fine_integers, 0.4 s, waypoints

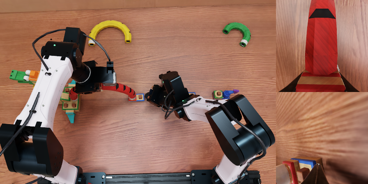R 322 -8 22, 35 62 -70, -19 -69 -70, 0. L 315 166 162, 1 -27 -96, -100 -2 -1, 31. Camera 19 24 908, 34 1 -94, -2 -100 -1
32212,-810,2192,-23389,4101,-3370,0,31482,16630,16234,20946,-20646,2986,3079

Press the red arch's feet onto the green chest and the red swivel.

32106,207,3026,-23085,3712,-3194,0,30618,16565,13590,20694,-20170,1386,0
